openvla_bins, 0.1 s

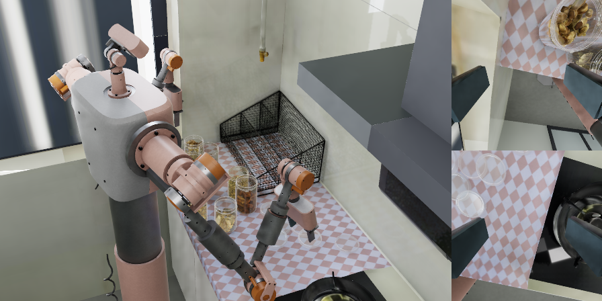R 239 250 1656, 25 70 67, 58 45 -68, 78. L -227 -130 2214, 1 83 55, 59 44 -68, 78. Camera 1354, 0 -83 -56

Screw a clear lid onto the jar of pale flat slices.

130 129 133 127 120 124 255 131 130 125 129 131 128 253
